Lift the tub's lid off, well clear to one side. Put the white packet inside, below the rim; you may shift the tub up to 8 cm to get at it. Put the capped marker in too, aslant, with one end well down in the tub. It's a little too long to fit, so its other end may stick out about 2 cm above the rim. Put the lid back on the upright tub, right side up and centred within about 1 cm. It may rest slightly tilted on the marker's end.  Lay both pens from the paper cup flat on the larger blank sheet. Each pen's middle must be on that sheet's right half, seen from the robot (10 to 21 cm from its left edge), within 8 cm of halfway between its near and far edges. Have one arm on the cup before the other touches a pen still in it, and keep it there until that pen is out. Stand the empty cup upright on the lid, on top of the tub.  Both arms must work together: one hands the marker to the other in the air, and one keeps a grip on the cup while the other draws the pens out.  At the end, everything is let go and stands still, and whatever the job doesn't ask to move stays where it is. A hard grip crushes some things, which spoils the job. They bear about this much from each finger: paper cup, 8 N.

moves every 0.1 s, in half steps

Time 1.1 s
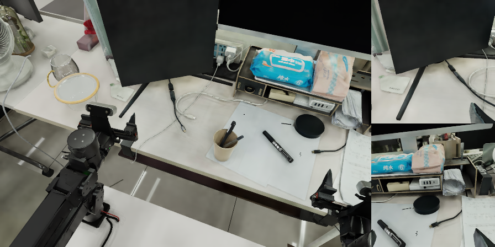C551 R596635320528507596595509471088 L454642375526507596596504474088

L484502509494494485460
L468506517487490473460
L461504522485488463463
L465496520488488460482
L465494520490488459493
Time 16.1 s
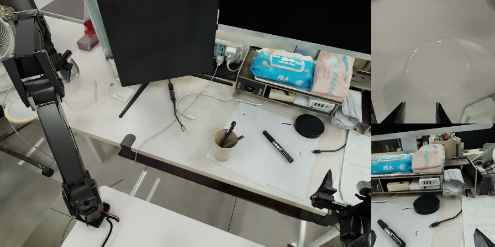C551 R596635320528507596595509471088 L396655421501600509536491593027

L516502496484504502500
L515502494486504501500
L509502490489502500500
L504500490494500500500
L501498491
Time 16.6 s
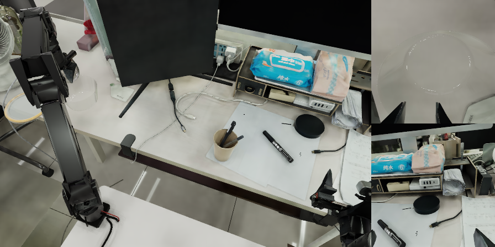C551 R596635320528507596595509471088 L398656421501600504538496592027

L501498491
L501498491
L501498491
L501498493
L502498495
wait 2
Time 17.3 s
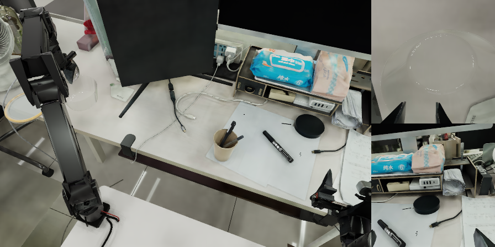C551 R596635320528507596595509471088 L398656420501600502538498593027

hold
hold
L499524496495500504473
L494548491488500509473
L490564491485500510485
L486566493486500512500
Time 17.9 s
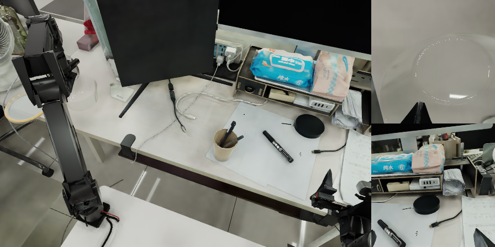C551 R596635320528507596595509471088 L398662418497600496538505592000

L480552482488500509500
L475532476492500507500
L471512471
L468500470
L471498471
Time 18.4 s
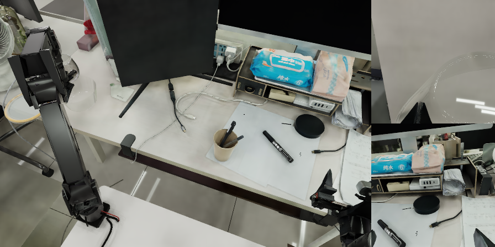C551 R596635320528507596595509471088 L393670412493599490536512592000

L472500468499502503500
L472500468
L472500468497502503500
L480486482502502499500
L491472495507502497500
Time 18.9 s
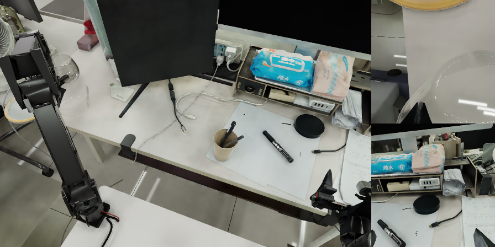C551 R596635320528507596595509471088 L388668405492599489536513592000

L507456512513502490500
L516444524518502486500
L528446532517502484500
L537452533516502485500
L554474537510500487500
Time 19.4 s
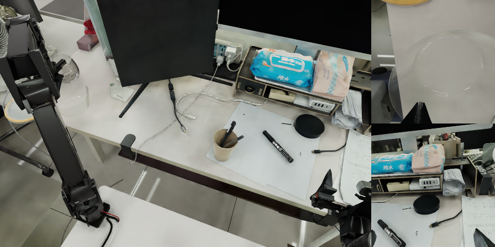C551 R596635320528507596595509471088 L392656411499600502538499593000

L564492541504500488500
L567504544500498489500
L569510543498498490500
L567512542498498490500
L568514540498498490500
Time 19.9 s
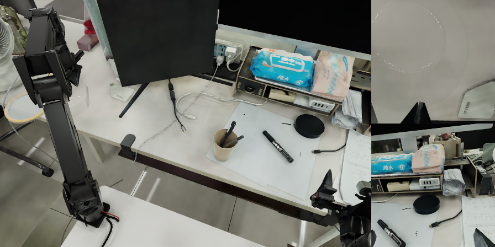C551 R596635320528507596595509471088 L406656421504600503538496592000

L567520538498498490500
L567524538498496490500
L565530539499496492500
L563534539499498492500
L540522525500498494500
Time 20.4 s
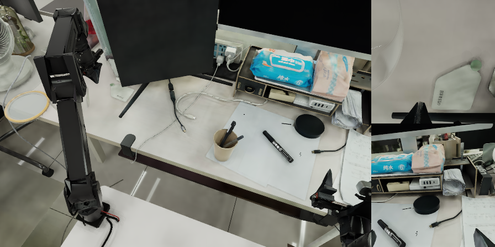C551 R596635320528507596595509471088 L422661430509600502537494593000

L534522521500498494500
L530524522500498494500
L537530522497498493500
L527522513498500494500
L522516511
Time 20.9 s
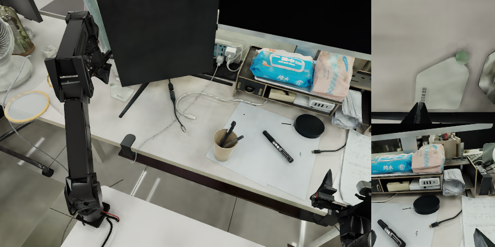C551 R596635320528507596595509471088 L428665434512599502537494593000

L516514513500498496500
L520518511
L519516510
L516514509
L514516509
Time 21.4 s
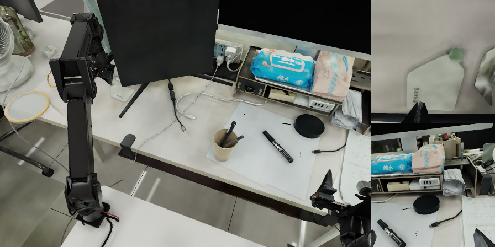C551 R596635320528507596595509471088 L431667436512599502536494593000

L515514511
L515514511500500494500
L511510506
L507508501
L504506499
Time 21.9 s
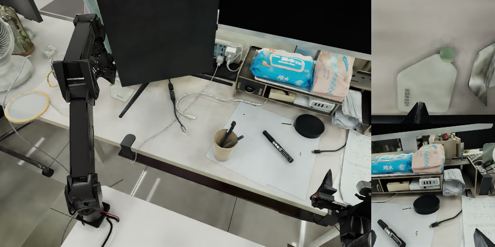C551 R596635320528507596595509471088 L433669438513599502536493593000

L504506499
L504506500
L503502503
hold
L502504499
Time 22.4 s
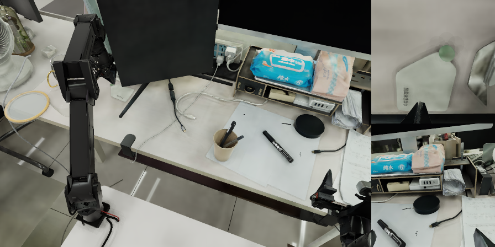C551 R596635320528507596595509471088 L433669438514599502536493593000

L500504500
hold
hold
hold
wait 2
L500506500498500501540
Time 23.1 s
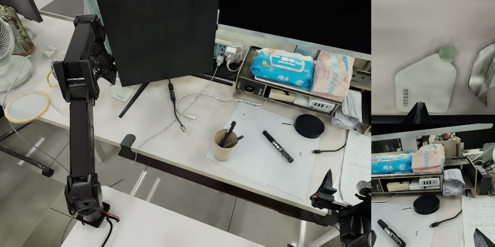C551 R596635320528507596595509471088 L433669438515599502536493593005

L502512499496498501540
L501514497496498501540
L502514499496498501540
L503514501498498501540
L502512499497500499531
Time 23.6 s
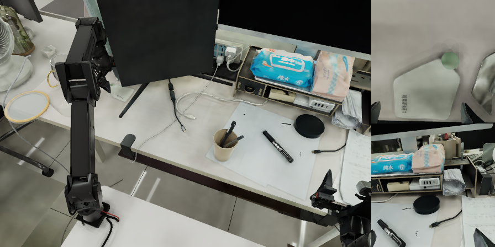C551 R596635320528507596595509471088 L433673438515599499534495594077

L502514499497500499515
L501514502498500501505
L501512502
L501514502498500501500
L501514502
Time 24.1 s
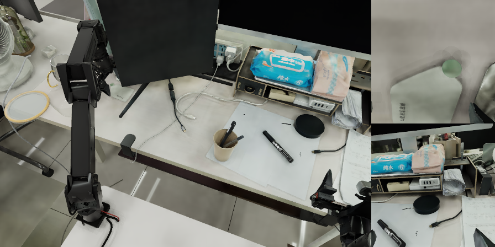C551 R596635320528507596595509471088 L433675438515599498534497594087

L500514500
L500512500498500501500
L501510502
L500510500
L502510499
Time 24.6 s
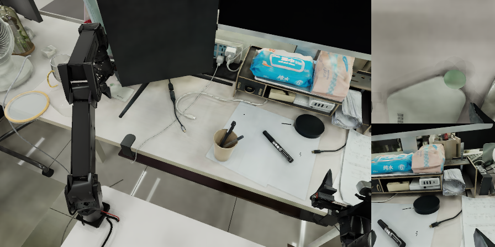C551 R596635320528507596595509471088 L433679438515599497534498594087

L500510500
L501506502
L501504502
L500500500
hold
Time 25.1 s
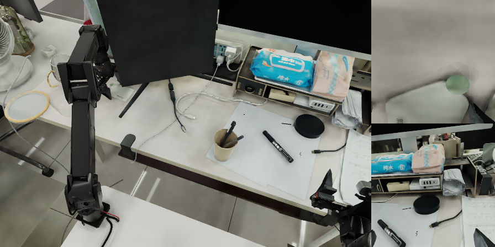C551 R596635320528507596595509471088 L433680437515599497534498594087

hold
hold
R493506514487492499460 L500500500500500500476
R486514529473486496460 L501500502500500500476
R481510538467480494466 L488484503501500504485
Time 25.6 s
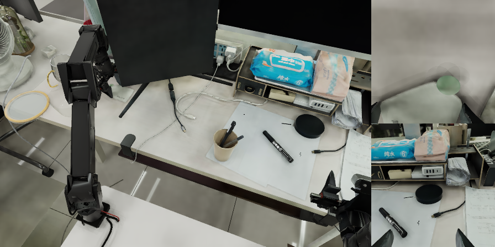C551 R594639324523520595597505476051 L433679438515599498534497594071

R481506538468480491485 L477468507504498509493
R481510538468478491495 L455462512507498519493
R481514540467478492500 L439466514510496526493
R481518540465478493500 L434464513512496530490
R481518540465478493500 L436452517517496532490
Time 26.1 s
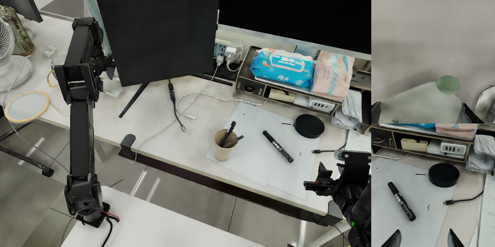C551 R590642333509545589600496492041 L423672440500600503533497594070

R483522539465478494500 L448434515519498531490
R483524539464478495500 L457428511519498531490
R483524537464478495500 L468428496515498526490
R481524538465478494500 L476428484512498523490
R483526537464476495500 L474434472509498518490
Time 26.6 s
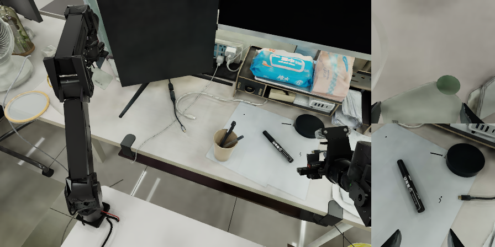C551 R587648343498568573599493510041 L416658439481597513533494594070

R483526539464476495500 L467444461507500512490
R483526537464476495500 L455462458505502507490
R482528535464476495500 L444474458
R484528535464476495500 L441488459501504502490
R483528533463476493500 L441494461499504498490
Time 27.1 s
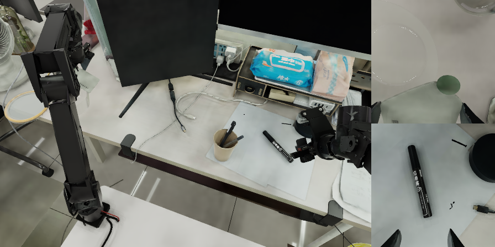C551 R583654353489586550596495529041 L406652427479597513532494594070

R485524527465476494500 L447498465499506498490
R489522520470480495500 L454500471501506497490
R491518514474484495500 L464498480501506497490
R495512504481490497500 L480496493
R494508502486492497500 L483496494
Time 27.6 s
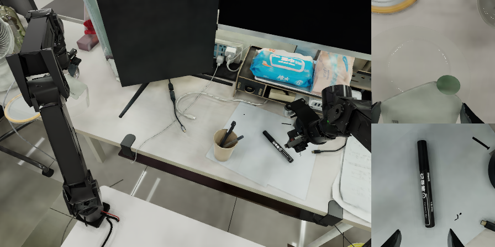C551 R581658359487594533591498541041 L397653421481598512534495594070

R494506502487492499500 L484498493
R496508506487492499500 L479496491
R496508501487492499500 L481496495502502499490
R496506500488494498500 L486496497
R496504500490494497500 L485496495
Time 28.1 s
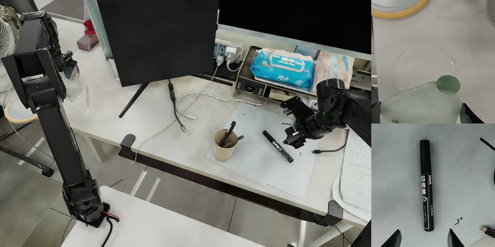C551 R580660361487596524589501546041 L394654418482598511534495594070

R496504501490494497500 L485498495
R498504501491494499500 L486496497502504499490
R499504496493496499500 L490494502
R497502493 L494494502
R499500492 L497494503
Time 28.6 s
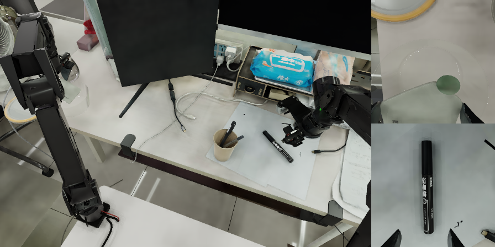C551 R580660362487597521588502548041 L392654417484598511535495594070

R500498494 L497494503
R500498494 L497494503
R500498494 L497494503
R500500496 L497494503
L499496503
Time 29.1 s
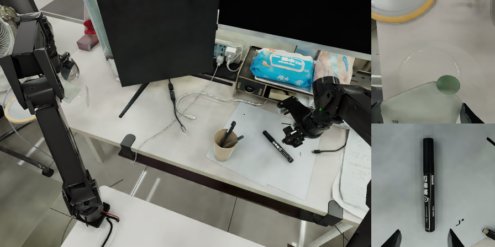C551 R580660361487597519587502549041 L392654417483598512536495593070

L499496503
hold
hold
hold
hold
R502522499 L500524504
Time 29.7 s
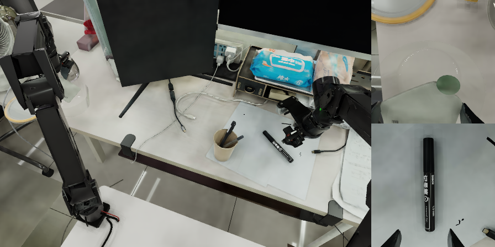C551 R580661361487597519587502549041 L392654418483598513536494593070

R504546499 L502550510
R506562500 L502564510
R505558502 L502562510
R506538504 L500542506
R503530503 L500536506
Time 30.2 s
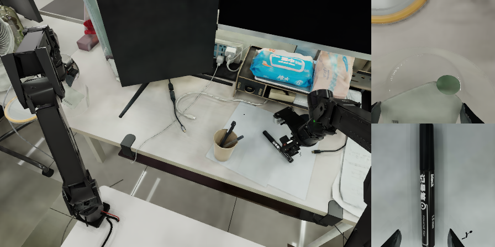C551 R580671361487597518587502549041 L392663419483598513536494593070

R501528504 L501536504
R501530502 L503538501
R501522502 L502530499
R501518502 L502518499
R500518500 L502512499
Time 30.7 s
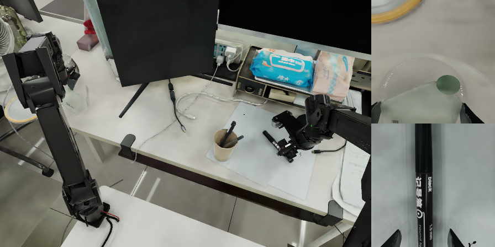C551 R580676361487597519587502549041 L392668419483598513536494593070

R500520500 L502510499
R502520499 L502510499
R500520500 L502510499
R500514500 L502510499
R500508500 L502506499
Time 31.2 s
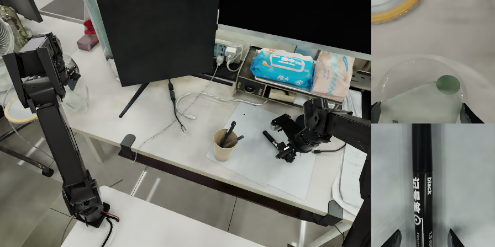C551 R581680361487597519587502549041 L392669419483598513537494593070

L501504497
hold
hold
hold
hold
hold
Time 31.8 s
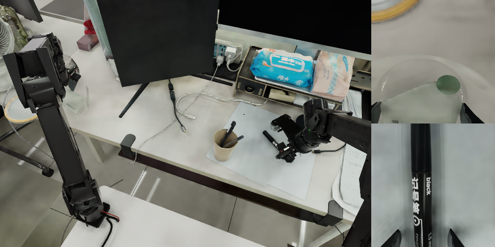C551 R581680361487597519587502549041 L392670419483598513536494593070

R498500501499498503460 L500500500500498500514
R500500500499498503460 L500500500500498500509
R500498500500500500473 L500500500500500500506
R500498500500500500487
R500498500500500500487
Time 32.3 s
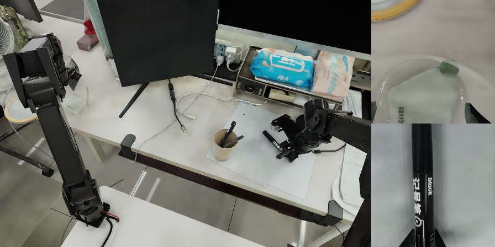C551 R581680361486597519587503549014 L392670419483598513536494593079

R500498500500500500487
R500470500 L506472498
R500440500 L513444495
R492418501501504504490 L528432489502508499500
R485418500502506506490 L539432484505516496500
R471428497503512512490 L552448479507528491500
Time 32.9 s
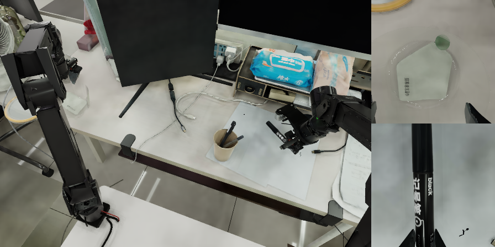C551 R580668361486597520588503548014 L396660418484598514539493592079

R460430497502516516490 L563462475508536488500
R452432498504518520490 L568466475510542487500
R448434499506518519490 L568464481512542487500
R444438501506516519490 L568462481512542487500
R441440502506516519490 L569464479512542487500
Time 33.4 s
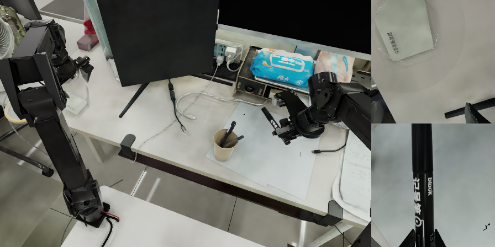C551 R568652361476593526592513537014 L412651410500597523564482574079

R437444504506514519490 L570466476512544487500
R434448503506514519490 L570466476512542487500
R432452503506514519490 L569466474509542486500
R431452506507514519490 L569466474509542486500
R428454509509512518490 L571468472509542486500
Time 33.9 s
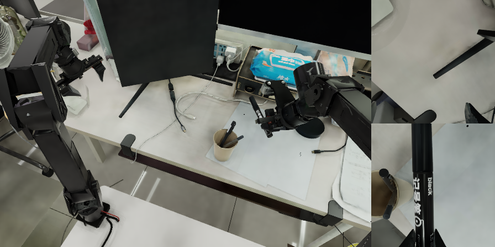C551 R553641361467589531593524529014 L427643403517595527582471550079

R426456510509510518490 L571468472511542485500
R426458510508510520490 L571468472511542485500
R426458510508510520490 L571468472511542485500
R425460511508510520490 L572466471511542485500
R423462512510510520490 L572466471511542485500
